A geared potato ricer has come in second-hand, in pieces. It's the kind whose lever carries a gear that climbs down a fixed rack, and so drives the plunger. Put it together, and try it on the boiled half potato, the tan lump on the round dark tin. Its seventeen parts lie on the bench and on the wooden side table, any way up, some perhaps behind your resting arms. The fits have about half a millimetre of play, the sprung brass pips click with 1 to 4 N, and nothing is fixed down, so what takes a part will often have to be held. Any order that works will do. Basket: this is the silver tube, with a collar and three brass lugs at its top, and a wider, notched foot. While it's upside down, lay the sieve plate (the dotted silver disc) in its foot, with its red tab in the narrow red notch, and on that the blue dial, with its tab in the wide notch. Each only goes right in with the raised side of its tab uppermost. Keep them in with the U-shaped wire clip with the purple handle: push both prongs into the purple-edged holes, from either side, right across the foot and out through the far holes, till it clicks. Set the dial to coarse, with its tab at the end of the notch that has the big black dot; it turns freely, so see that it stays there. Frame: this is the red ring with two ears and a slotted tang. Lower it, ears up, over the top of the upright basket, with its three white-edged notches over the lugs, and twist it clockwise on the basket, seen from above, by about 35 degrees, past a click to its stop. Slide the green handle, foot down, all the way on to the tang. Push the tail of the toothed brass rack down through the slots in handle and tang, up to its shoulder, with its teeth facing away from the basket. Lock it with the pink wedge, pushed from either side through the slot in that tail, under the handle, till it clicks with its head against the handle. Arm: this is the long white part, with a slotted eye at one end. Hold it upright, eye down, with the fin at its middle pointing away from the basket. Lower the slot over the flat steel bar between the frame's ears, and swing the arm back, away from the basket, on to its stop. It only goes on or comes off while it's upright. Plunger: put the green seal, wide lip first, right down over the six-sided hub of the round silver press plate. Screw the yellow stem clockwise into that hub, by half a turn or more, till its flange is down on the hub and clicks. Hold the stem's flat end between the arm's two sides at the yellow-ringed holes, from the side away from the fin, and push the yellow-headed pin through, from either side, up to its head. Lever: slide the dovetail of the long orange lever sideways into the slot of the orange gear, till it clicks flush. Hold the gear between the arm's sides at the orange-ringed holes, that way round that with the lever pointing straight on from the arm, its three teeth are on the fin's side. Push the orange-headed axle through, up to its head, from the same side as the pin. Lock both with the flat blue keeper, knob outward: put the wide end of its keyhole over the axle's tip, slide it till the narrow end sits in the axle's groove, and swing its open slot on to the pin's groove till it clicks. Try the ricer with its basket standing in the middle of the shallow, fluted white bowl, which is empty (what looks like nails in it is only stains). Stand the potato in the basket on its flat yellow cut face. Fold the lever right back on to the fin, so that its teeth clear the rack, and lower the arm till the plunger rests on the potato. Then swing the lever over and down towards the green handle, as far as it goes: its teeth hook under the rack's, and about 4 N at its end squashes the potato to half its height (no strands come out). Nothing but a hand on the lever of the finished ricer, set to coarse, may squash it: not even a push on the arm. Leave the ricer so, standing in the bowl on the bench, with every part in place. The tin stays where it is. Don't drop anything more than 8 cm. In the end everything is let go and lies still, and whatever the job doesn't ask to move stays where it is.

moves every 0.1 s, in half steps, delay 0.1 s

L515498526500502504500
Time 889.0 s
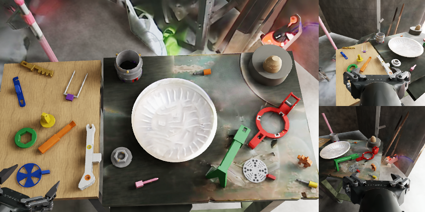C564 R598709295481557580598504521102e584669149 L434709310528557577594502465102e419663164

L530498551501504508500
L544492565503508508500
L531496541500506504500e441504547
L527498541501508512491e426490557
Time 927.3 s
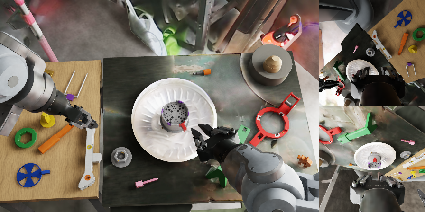C564 R520701334467568565412502453017e632656267 L459700332531594510422519560038e385585262

R500486502 L449536474504530516489
L465526480501520510492
Re499484510 L470526481501518508495e523466507
Re501480512 L457534479503526512500e534452514
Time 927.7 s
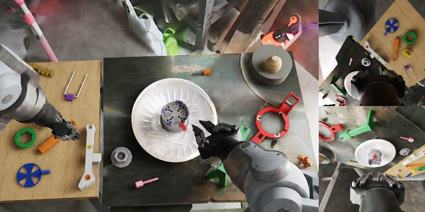C564 R520699334467568565412502453017e633653269 L451706329525597508432511573027e387581262

L461530478501520512500
L465530478501520510500
L457540477501528512500e527476521
L467532478499520510500e527478521
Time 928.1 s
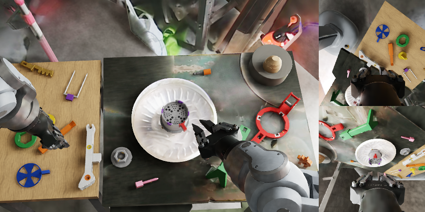C564 R520699334467568566412502453017e633651270 L442713325518598507446504584026e391576264

Re499486510 L465534480499520512500
Re499484510 L461542478499528512500
L471534477497520508500
L474528485499516508500
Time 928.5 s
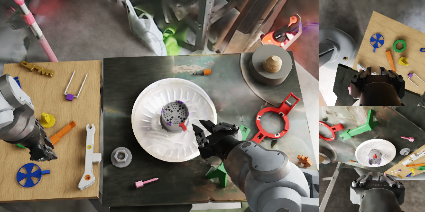C564 R520699334467568566412502453017e633649270 L436719321511599504459501591026e395574268

L473530489499520510500
L472532485497520508500e493518511
L483520490498512504500e484522500
L489516493498508504500
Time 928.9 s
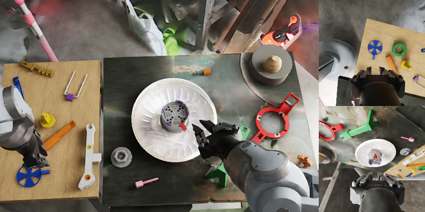C564 R520699334467568566412502453017e633649271 L431725319505600502471499596026e396575271

Re499488508 L489516493499512506500
Re499486508 L489514493498512504500e492514503
L491512495500508502500e485518496
L494512497500506502500
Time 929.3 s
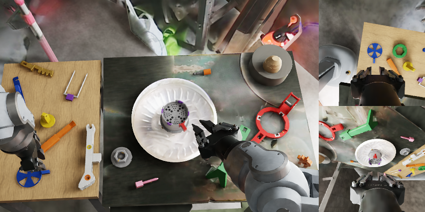C564 R520699334467568566412502453017e633647271 L429727318502600502478499598026e395577272

L494510497498506504500
L494510497498506502500
L492508497500508502500e485516496
L494508497e481520492
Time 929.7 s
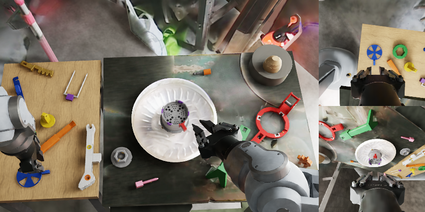C564 R520699334467568566412502453017e633647271 L427729318500600501484499599026e394579273

L500504498
hold
hold
hold
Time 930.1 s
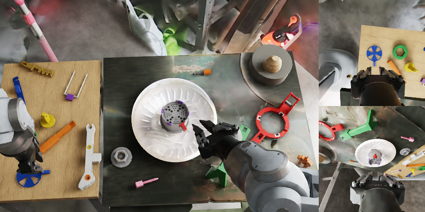C564 R520699334467568565412502453017e633647271 L427729318500600501484499599026e392581272

L502518498
L502530498
L502528496
L500522500
L500520502
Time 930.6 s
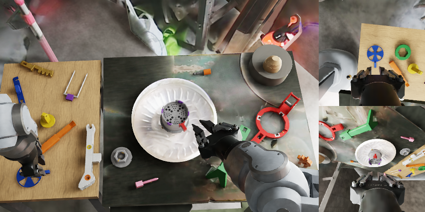C564 R520699334467568565412502453017e633647271 L427734317500600501484499599026e392584274

L500518502
L502508502
L502508502e492514499
L502510502e492516499
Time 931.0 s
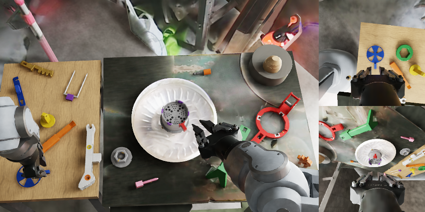C564 R520699334467568565412502453017e633647271 L427737318500600501484499599026e392586276

L500512498
L500510500
L500510500
L500508502
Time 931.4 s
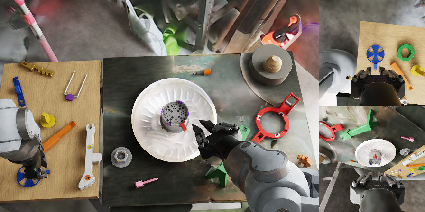C564 R520699334467568565412502453017e633647271 L427739317500600501484499599026e391588276

L500504502
hold
L500500500500500500475
L500500500500500500475
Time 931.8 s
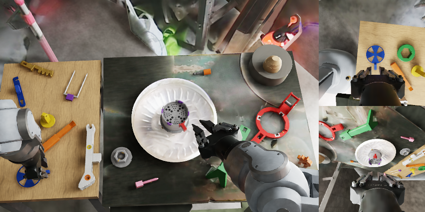C564 R520699334467568565412502453017e633647271 L427739317500600501484499599017e392588276

L500500500500500500484
L500500500500500500494
L500500500500500500494
L500500500500500500494
hold
L502500500
L502500500
L500500500
L500480500
L500458500
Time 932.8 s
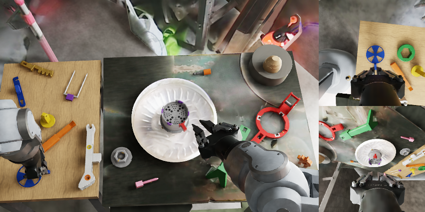C564 R520699334467568565412502453017e633647271 L427738317500600501484499599007e391587275

L517444508500488500494
L530442515500476500494
L547452525502470500494
L556462532502466500494e529478525
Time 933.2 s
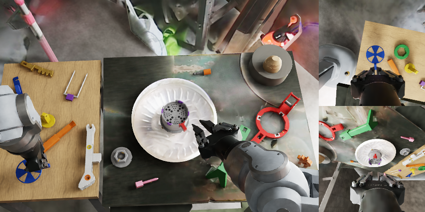C564 R520699334467568565412502453017e633647271 L432728320500600501468499595007e392583274

L562470531500468500494e543474539
L556470534502470502494
L537482522502480500494
L539484524500480500494e546472531
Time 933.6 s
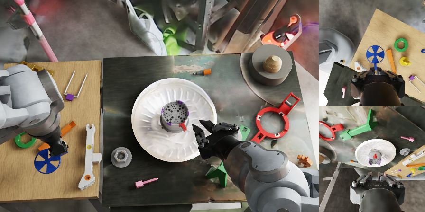C564 R520699334467568565412502453017e633647271 L443722326500600502449498586007e399580279

L548480529500472500494e567462543
L540480532502480502494
L541486527500480502494
L552484530500474502494e568472534
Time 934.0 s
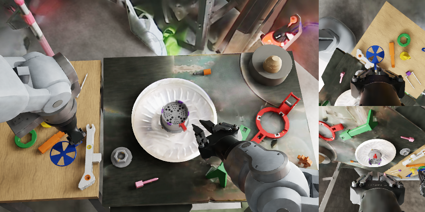C564 R520699334467568565412502453017e633647271 L452719330500600501434499575007e408575285

L548482531502478500494e576462529
L542484533502478502494
L549484537502474502494
L550486532502480500494e579472521
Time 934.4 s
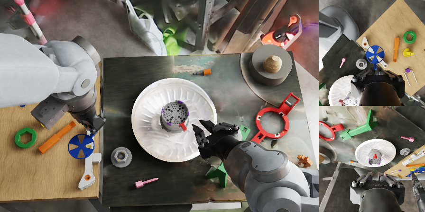C564 R520699334467568565412502453017e633647271 L463715337500600502421499561007e422570291

L548488533502478500494e587470520
L549486537502472502494
L546488535502478500494
L550492534502478500494
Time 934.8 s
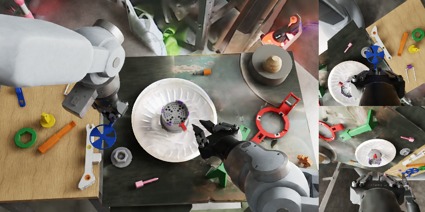C564 R520699334467568565412502453017e633647271 L474713342500600502412499547007e436567295

L556492536502472500494e560502517
L550492532502480500494
L546494535502478500494
L555496536502470500494
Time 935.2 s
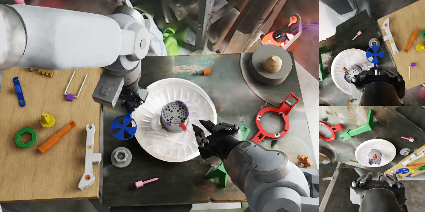C564 R520699334467568565412502453017e633647271 L483712348500600502405499530008e445568298

L546496531502478500494e506526519
L544498531502478500494e489538525
L558502534502468498494
L547500527502480498494
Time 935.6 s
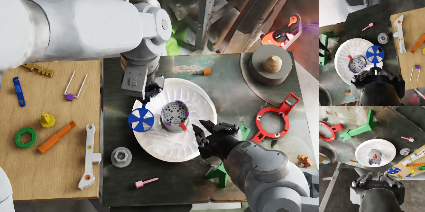C564 R520699334467568565412502453017e633647271 L494712353500600503400499510008e448573302

L539500528502480500494e495538523
L539502528500470500494e487550528
L542502519500478496494
L531506521502482498494
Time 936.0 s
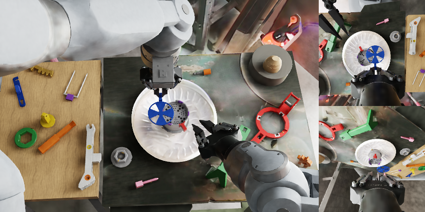C564 R520699334467568565412502453017e633647271 L502712358500600503400500494008e450580306

L526512519502480500494e496538519
L528514515502482500494e490546521
L521508512500486498494
L511510507500494498494
